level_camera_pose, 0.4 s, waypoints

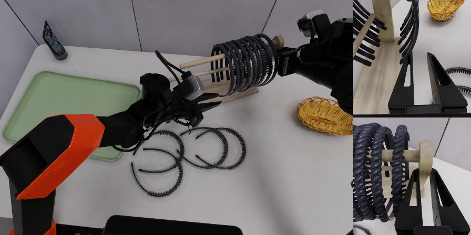R 261 442 408, -27 51 82, 95 0 32, 11. L 103 514 309, 92 22 32, 32 6 -95, 16. Camera 657, 0 89 45, 100 0 0
R565610352473551582595500532011 L526629327592522532532506405016

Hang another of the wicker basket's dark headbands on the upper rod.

R565610352472550582595501532000 L521631317575561526534499406017
